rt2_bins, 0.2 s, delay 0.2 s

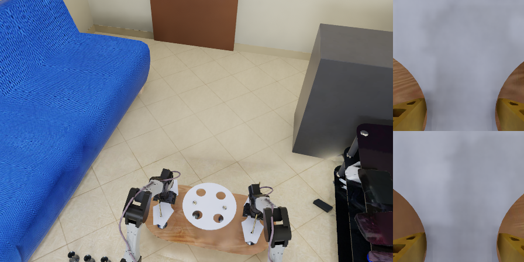R 389 -243 194, 26 -2 -97, -10 -99 -1, 61. L 430 235 196, 27 -2 -96, -8 -100 -1, 61. Camera -531 -46 1697, 71 8 -70, 12 -99 0

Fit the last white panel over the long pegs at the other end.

0 128 128 128 128 128 128 135 128 128 128 128 128 128 135
